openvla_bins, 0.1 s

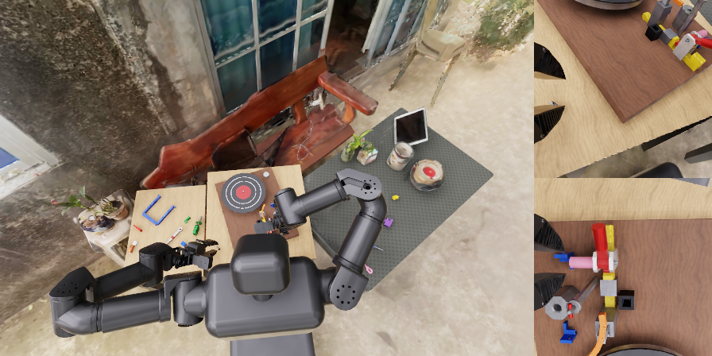R 55 219 1219, -7 31 95, -33 -90 27, 22. L -239 314 1214, 48 5 88, -14 99 2, 28. Camera 1300, -2 -49 -87

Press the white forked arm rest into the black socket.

128 128 128 128 128 128 58 129 128 128 128 128 128 74
